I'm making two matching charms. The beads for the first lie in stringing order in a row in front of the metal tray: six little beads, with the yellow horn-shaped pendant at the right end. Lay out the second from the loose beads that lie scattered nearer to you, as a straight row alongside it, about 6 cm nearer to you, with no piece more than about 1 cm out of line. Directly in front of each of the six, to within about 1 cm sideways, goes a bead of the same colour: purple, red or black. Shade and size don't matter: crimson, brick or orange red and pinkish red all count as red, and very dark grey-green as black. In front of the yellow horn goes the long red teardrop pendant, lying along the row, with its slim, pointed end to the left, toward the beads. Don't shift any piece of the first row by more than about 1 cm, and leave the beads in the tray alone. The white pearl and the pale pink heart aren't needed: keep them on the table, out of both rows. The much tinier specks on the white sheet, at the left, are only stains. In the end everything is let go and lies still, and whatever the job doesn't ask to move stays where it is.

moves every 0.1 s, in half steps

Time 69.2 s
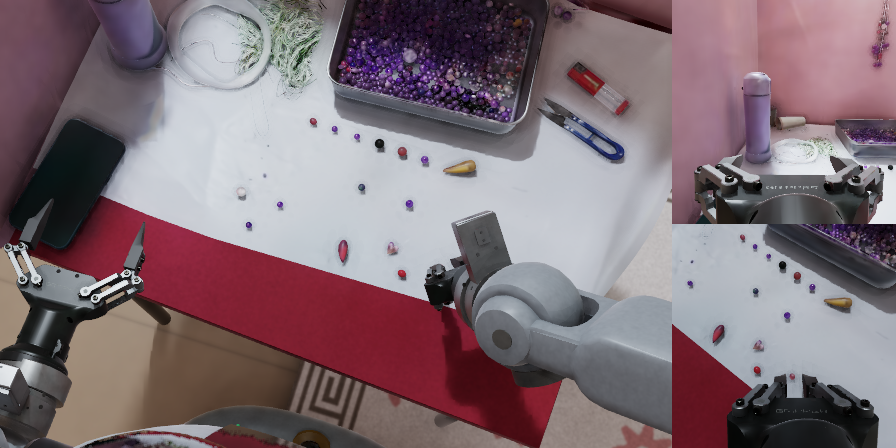C575 R532781314487592536594499534019e613667252 L436747325524522595597501476102e374688185

R502500485
hold
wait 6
R498512507
R495526512
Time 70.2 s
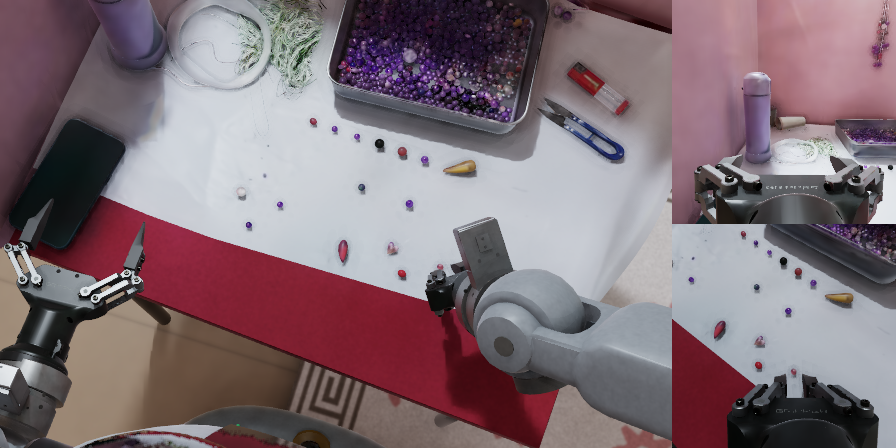C575 R532782314487592536594500534019e613668252 L436747325524522595597501476102e374688185

R496528509
R497520505
R499510502500498500487
R500506500500498500487
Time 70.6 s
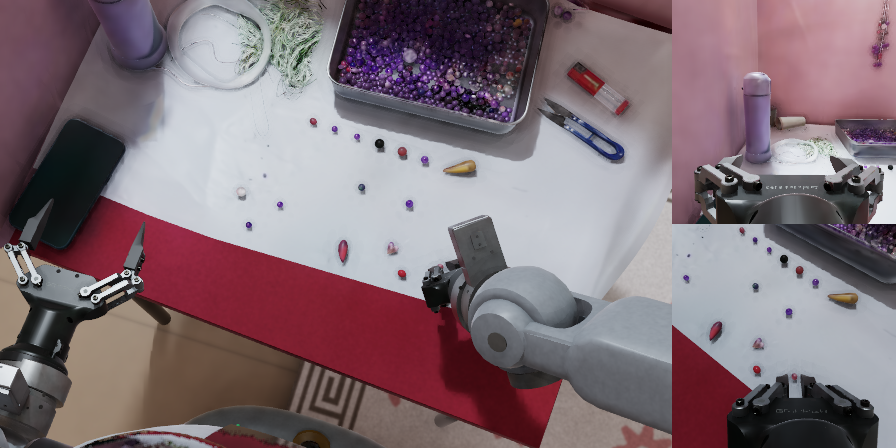C575 R531785315487592537594499535010e612669254 L436747325524522595597501476102e374688185

R502504500500500500491e496488509
R500504500e494488510
R501486498
R501466498
